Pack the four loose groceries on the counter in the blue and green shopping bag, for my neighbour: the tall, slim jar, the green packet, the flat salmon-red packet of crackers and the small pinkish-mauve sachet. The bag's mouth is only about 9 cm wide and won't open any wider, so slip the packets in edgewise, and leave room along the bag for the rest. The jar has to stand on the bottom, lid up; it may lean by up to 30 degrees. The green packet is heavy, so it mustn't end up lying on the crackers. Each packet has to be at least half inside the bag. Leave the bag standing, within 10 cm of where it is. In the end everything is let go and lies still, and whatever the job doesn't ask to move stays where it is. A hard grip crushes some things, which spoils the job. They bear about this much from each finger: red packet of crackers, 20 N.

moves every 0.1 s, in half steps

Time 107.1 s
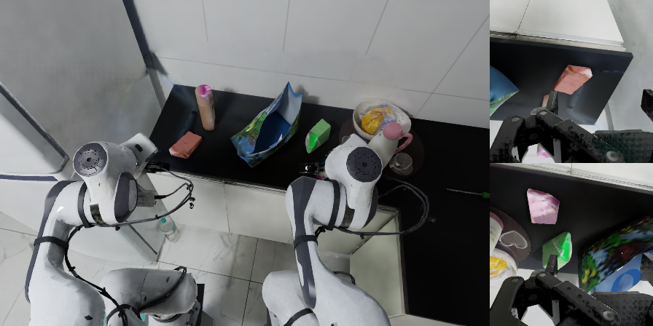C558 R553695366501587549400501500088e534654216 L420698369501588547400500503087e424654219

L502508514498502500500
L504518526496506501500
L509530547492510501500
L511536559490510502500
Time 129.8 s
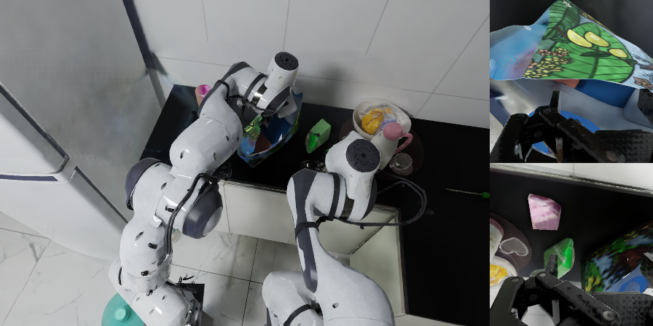C558 R556700370501590544400500501088e535648223 L513715435492596526529478593082e457639316

R519530529488502500500 L468480515508488487500
R519528533490502502500 L465480510504488485500
R521534529488502500500 L464482518501480484500
R527552542482502501500 L440480530501476480500
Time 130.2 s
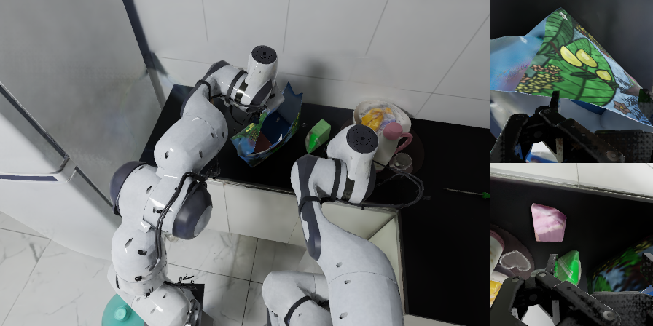C558 R560709376501594534400500502088e537638236 L504710440499596529514472595082e451637314

R526548551482502501500 L439482526499478480500
R525544545484504502500 L449490524499478482500
R525544541484504502500 L446492529499476482500
R523546543484502501500 L444492529497476482500
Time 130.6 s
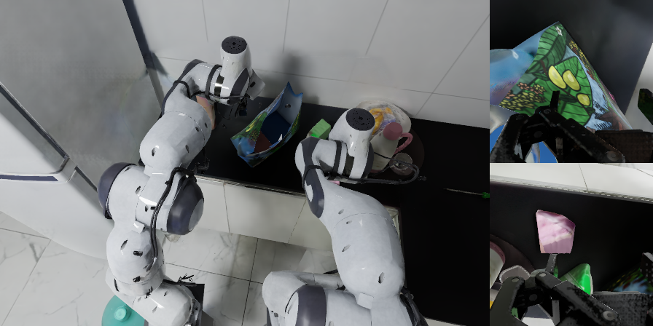C558 R565719385501597522400499505088e539630256 L491707446506596529493472596082e447636314

R524546547484502501500 L444492527495478483500
R523546545484502502500 L446494529495478483500
R525546543482504503500 L446496531495476483500
R523546543482504503500 L444500531495476483500
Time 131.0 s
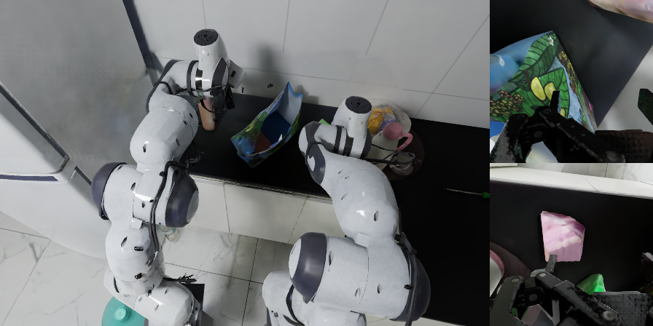C558 R570728393500599512400499507088e542627274 L480706451512595528475476594082e444636316

R523546543482502501500 L446498531493476483500
R523546543484502501500 L444498531493476483500
R525544543484504502500 L444498531493478483500
R523546545484504502500 L444500531495478483500
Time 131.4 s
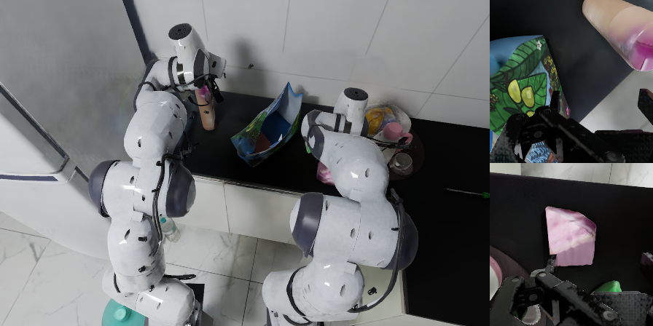C558 R575739402499600498400500510088e544629296 L466705458520594527453485587082e441638321

R525546545482502503500 L444498531495476483500
R523542541484502502500 L450498528496478485500
R519534533486502502500 L461498524494482487500
R514526526490502502500 L469500519496486490500
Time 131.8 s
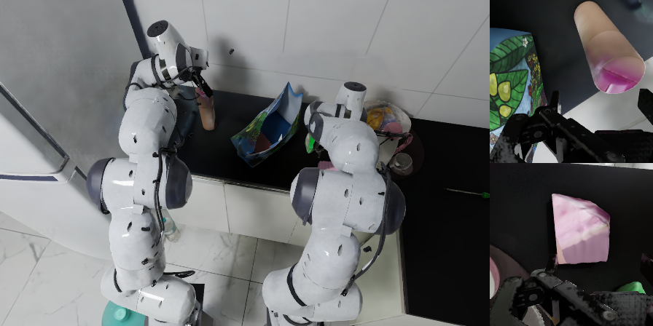C558 R579748409498599487401500511088e546635312 L455705463525593527439493579082e439640325

R506514515494502501500 L484500513497494494500
R508512513496502501500 L487500510499494494500
R508512511494502501500 L487498510499492494500
R508516515494500501500 L481500511499492494500
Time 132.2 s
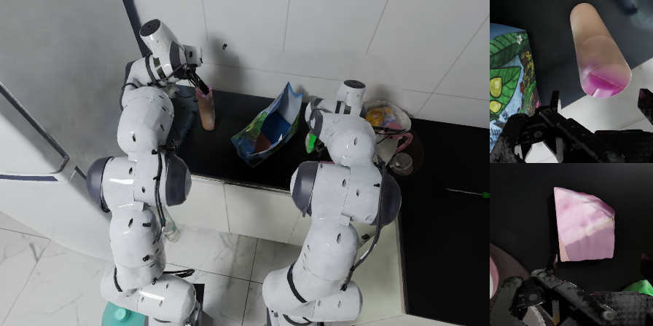C558 R581751412498599483401500512088e547637318 L451705465527592528435496576082e438641327

R506514515496500501500 L487500510497494494500
R506508509496500501500 L489500510497496494500
R505508507 L489500510499496496500
R506510511496502501500 L489500508499494496500
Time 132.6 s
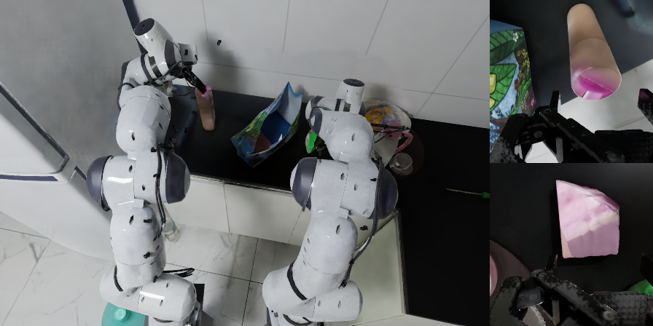C558 R582753414498598481401500512088e548640322 L449705467528592528432499573082e437642328

R504512512 L491500507499494496500
R503506508 L495502505
L499500504
hold
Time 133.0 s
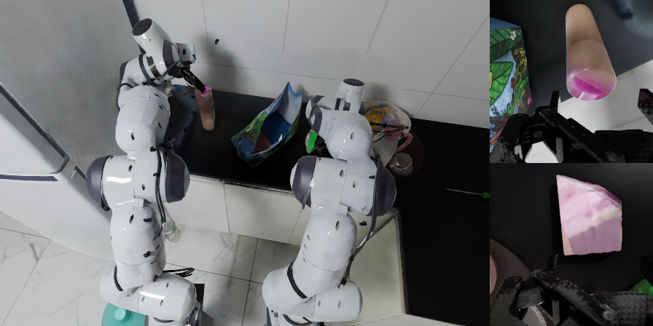C558 R582755415498598480401500513088e548641324 L447705467529591528431500572082e436642328

hold
hold
hold
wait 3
R500514498
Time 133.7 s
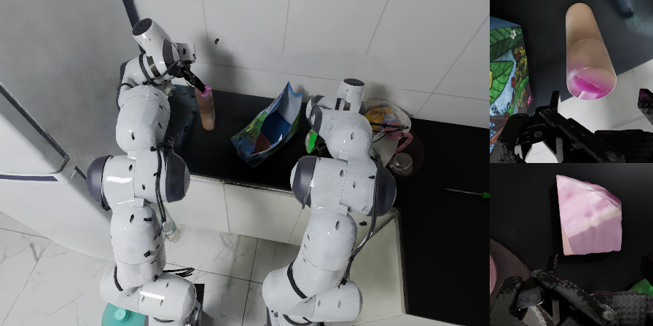C558 R582755415497598480401500513088e548642324 L448705467529591528431500572082e436643329

R499528496498500500500
R501546494
R501548494
R499532494
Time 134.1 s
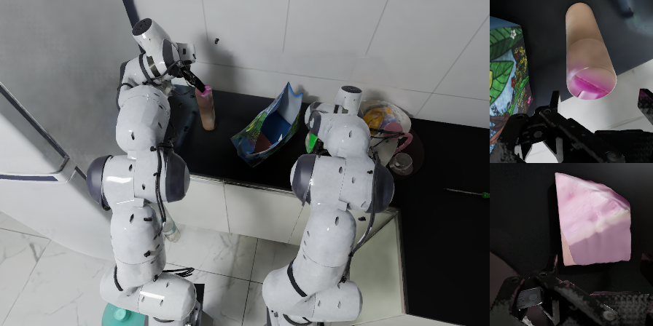C558 R583763413497598479401500513088e549643327 L448705467529591528431500572082e436643329

R497522496
R497522496
R499520496
R500518498
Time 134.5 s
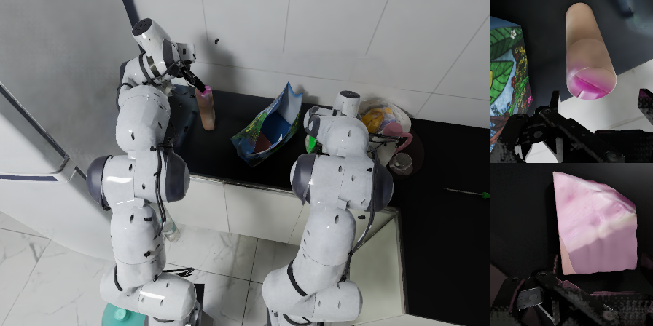C558 R582767413497598479401500513088e549644327 L448705467529591528431500572082e436643329

R500514498
R499518496
R500514498
R498510500
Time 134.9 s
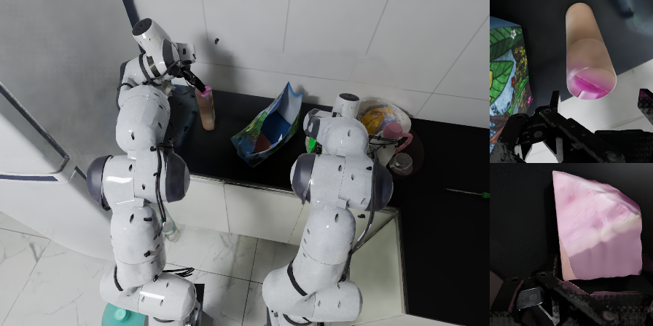C558 R582769412497598479401500513088e549645328 L448705467529591528431500572082e436643329

R498512498
R500516498
R500514498
R498506500
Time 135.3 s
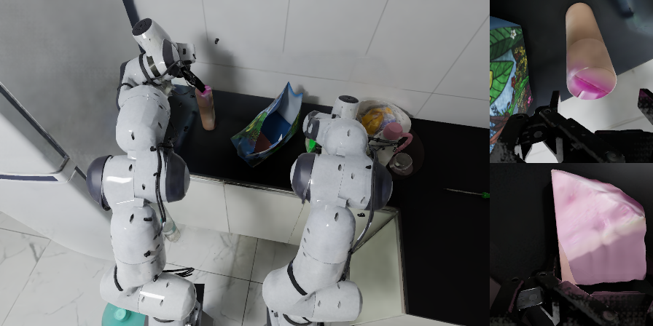C558 R582771412497598479401500513088e549645329 L448705467529591528431500572082e436643329

hold
hold
hold
hold
hold
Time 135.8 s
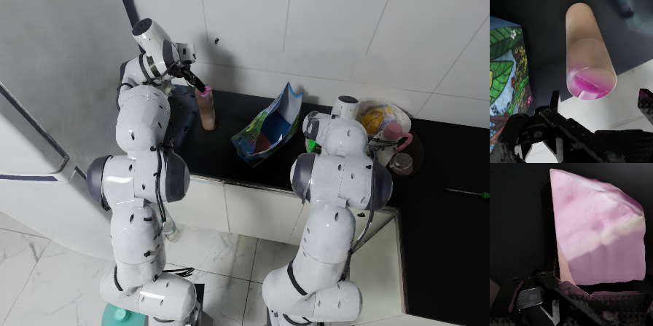C558 R582772412497598479401500513088e549645329 L448705467529591528431500572082e436643329

hold
hold
R500500500500500500460
R500498500500498500460
R500498500500498500460
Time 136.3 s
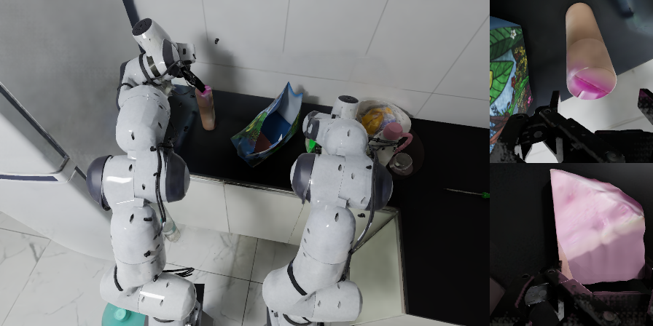C558 R582771412497598479401500513074e549645328 L448705467529591528431500572082e436643329

R500502498500500500460
R502484500498500500460
R503464504498500500460
R495418509501510504460
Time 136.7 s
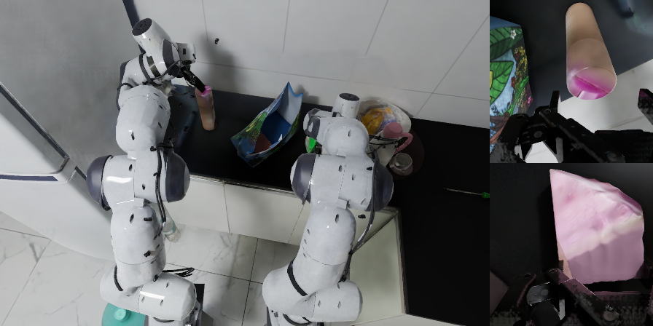C558 R582767412496598479401499514073e549644327 L448705467529591528431500572082e436643329

R485388510501520508490
R477386508500528512490
R473404510500532514490
R473424510500534512490
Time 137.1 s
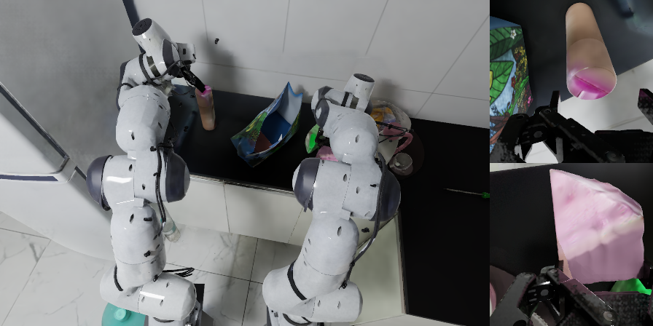C558 R578747414486597481406492532073e549639321 L448705467529591528431500572082e436643329

R473426508500536512490
R469430509500536510490
R469436511500536510490
R469442509497536507490
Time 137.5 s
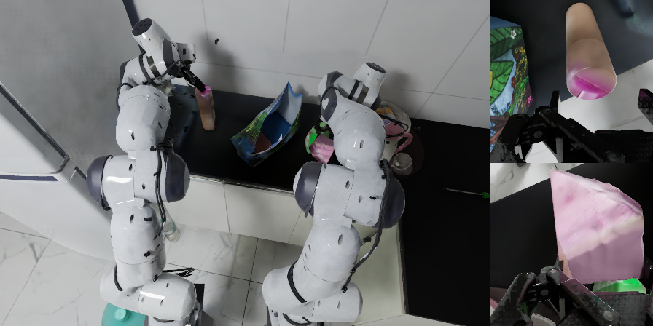C558 R571732416473595488421485560073e548637316 L448705467529591528431500572082e436643329

R469442509497536505490
R469446511498536502490
R469450511498538502490
R469456509498538498490
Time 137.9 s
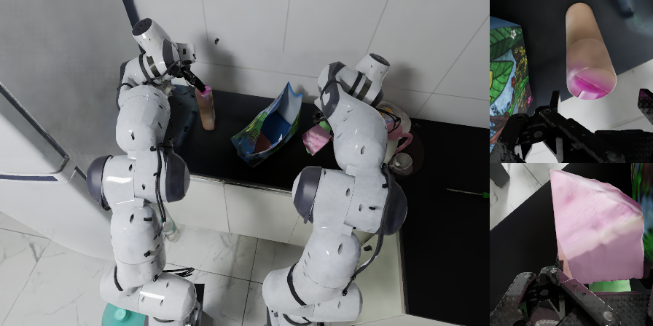C558 R566723418469595493439486578073e547634312 L448705467529591528431500572082e436643329

R469460509497536496490
R467464511497536492490
R471468511496536490490
R471472511496534486490
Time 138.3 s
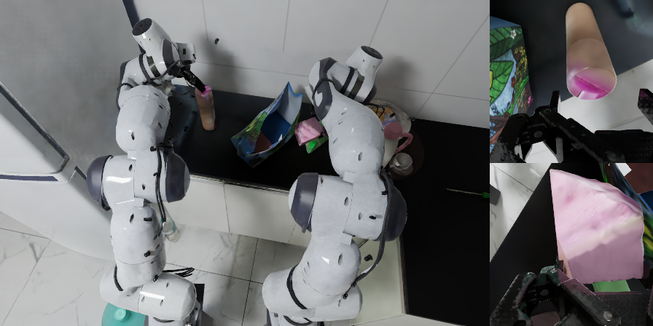C558 R558715421473596499465491593073e544632307 L448705467529591528431500572082e436643329

R471474509496534485490
R473478510495534483490
R475480510495532481490
R475482510495532479490
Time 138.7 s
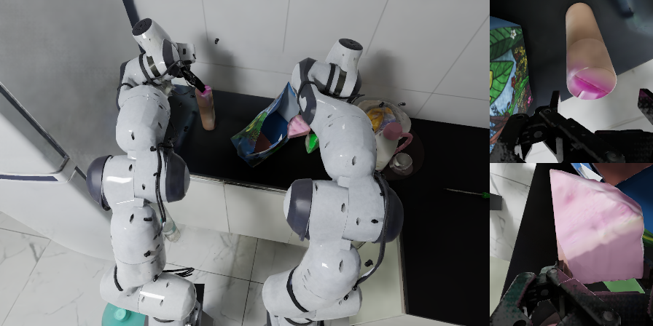C558 R552711423486599500489498599073e542631305 L448705467529591528431500572082e436643329

R476482512495532479490
R476482512495530479490
R478484512495530479490
R478484512494530477490
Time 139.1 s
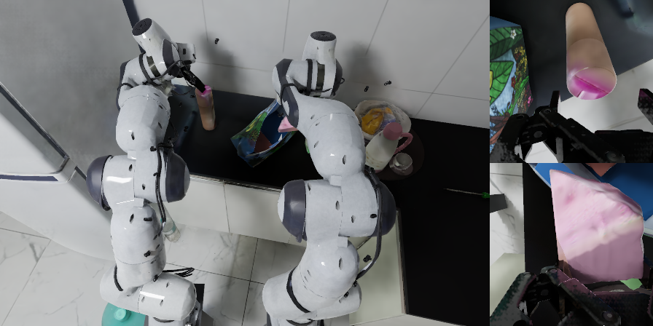C558 R547709425501600498513502599073e539632307 L448705467529591528431500572082e436643329

R478486512494530477490
R487490508496516486490
R491490507496514488490
R495488505496520486490
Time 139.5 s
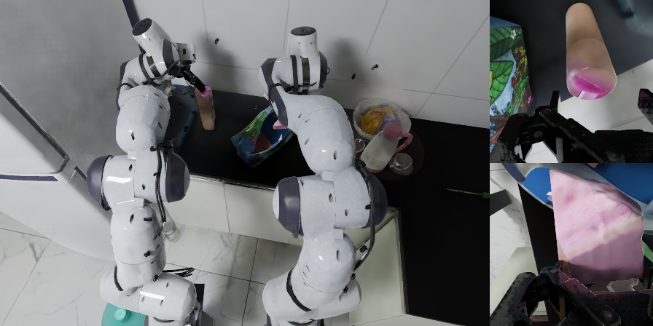C558 R544708426512599494528503596073e537633311 L448705467529591528431500572082e436643329

R483488509496518485490
R489492506497510492490
R499492504499508492490
R496488503498512490490
